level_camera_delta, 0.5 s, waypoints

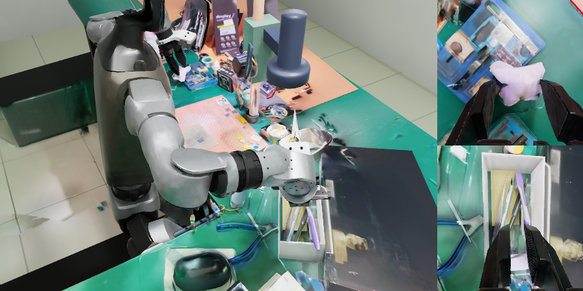R 147 629 538, 20 89 42, 98 -17 -11, 13. L -127 677 1116, 34 93 -12, -33 0 -94, 44. Camera 731, -1 67 74, 100 2 0

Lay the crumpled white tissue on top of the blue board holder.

R500500500500500500499 L529504509500499502495
